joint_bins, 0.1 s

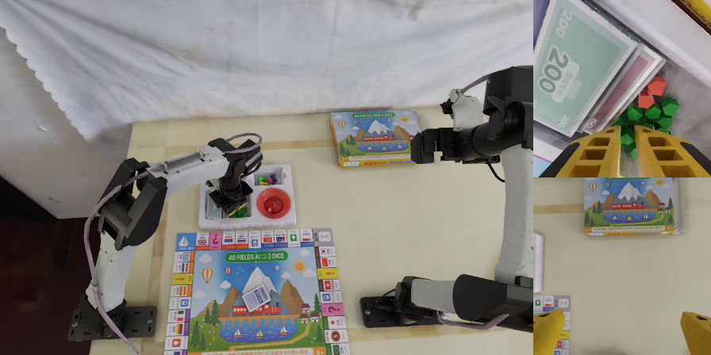R joints -13 76 97 -84 -6 -11, 268 -395 320, 47 0 -88, 0 -100 -1, 94. L joints -43 128 97 -63 3 -79, 291 68 26, -8 2 -100, 59 -80 -6, 10. Camera -116 -10 874, 51 -2 -86, -4 -100 0

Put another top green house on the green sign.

128 128 128 128 128 128 255 128 123 128 128 128 128 15
